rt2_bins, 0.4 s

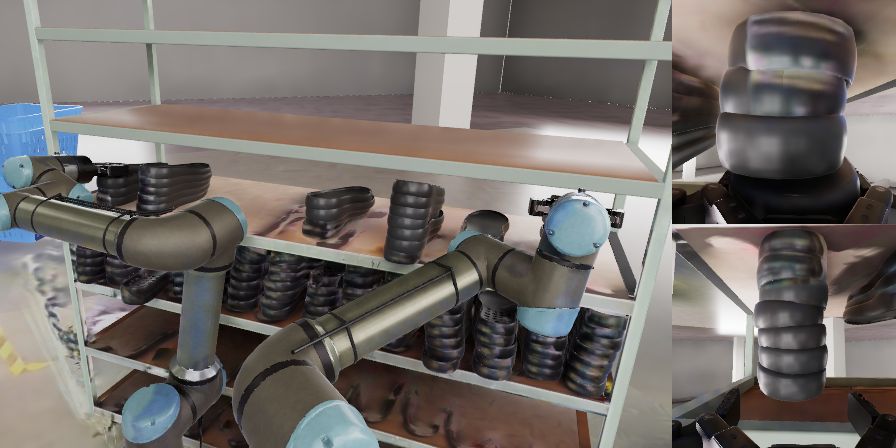R 795 38 1056, 60 78 -18, -79 61 1, 88. L -123 791 988, 50 85 -16, -86 50 -1, 82. Camera 162 -731 1319, 22 92 -32, 97 -22 3

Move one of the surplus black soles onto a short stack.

0 128 128 128 128 128 128 0 128 128 122 128 128 128 133
